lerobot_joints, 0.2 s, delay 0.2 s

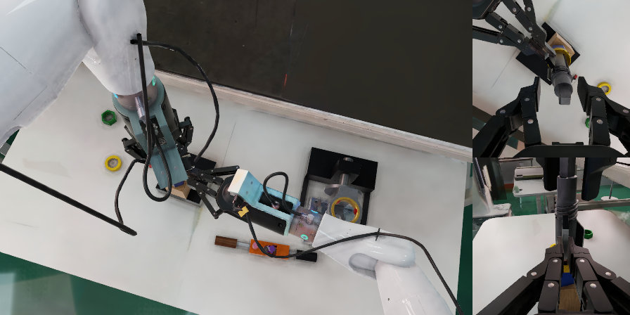R joints 62 -73 -58 36 -31 -60 -32, 447 157 185, 23 96 -14, 97 -23 -1, 6. L joints -133 80 121 -38 56 91 38, 459 184 246, 0 -1 -100, -55 84 -1, 44. Camera 232 5 931, 34 7 -94, 20 -98 0
{"right_j1.pos": 62.0, "right_j2.pos": -73.1, "right_j3.pos": -58.5, "right_j4.pos": 35.8, "right_j5.pos": -30.6, "right_j6.pos": -60.0, "right_j7.pos": -31.8, "right_grip.pos": 6, "left_j1.pos": -133.3, "left_j2.pos": 79.9, "left_j3.pos": 121.1, "left_j4.pos": -38.4, "left_j5.pos": 55.9, "left_j6.pos": 90.6, "left_j7.pos": 37.7, "left_grip.pos": 46}

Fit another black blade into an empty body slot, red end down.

{"right_j1.pos": 61.9, "right_j2.pos": -72.6, "right_j3.pos": -58.6, "right_j4.pos": 36.8, "right_j5.pos": -30.8, "right_j6.pos": -59.2, "right_j7.pos": -31.3, "right_grip.pos": 0, "left_j1.pos": -133.2, "left_j2.pos": 80.2, "left_j3.pos": 121.3, "left_j4.pos": -38.1, "left_j5.pos": 56.2, "left_j6.pos": 90.8, "left_j7.pos": 37.5, "left_grip.pos": 47}
